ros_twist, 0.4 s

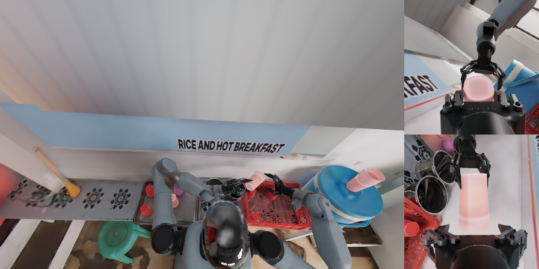R 349 -333 387, 64 57 -52, 48 23 85, 101. L 317 -250 384, 9 -93 35, -58 -33 -74, 59. Camera -77 78 1312, 65 0 -76, 3 -100 3

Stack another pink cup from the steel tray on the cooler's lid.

right_twist: {linear: {x: 0.025, y: 0.018, z: -0.021}, angular: {x: 0.00, y: 0.00, z: 0.00}}
right_gripper: {position: 0.102}
left_twist: {linear: {x: 0.001, y: 0.000, z: 0.001}, angular: {x: 0.00, y: 0.00, z: 0.00}}
left_gripper: {position: 0.018}
